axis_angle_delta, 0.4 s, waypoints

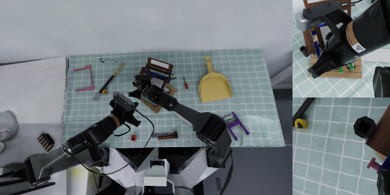R 311 88 156, 33 39 -86, 19 -92 -34, 0. L 197 83 331, 60 -48 -65, -63 -78 0, 0. Camera 0 -11 1062, 30 6 -95, 1 -100 -6

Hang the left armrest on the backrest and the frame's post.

right position: -1.4 -1.4 1.0; rotation: 0.30 0.73 -0.62 1.1
left position: 0.0 0.0 0.0; rotation: -0.61 -0.64 -0.47 0.2
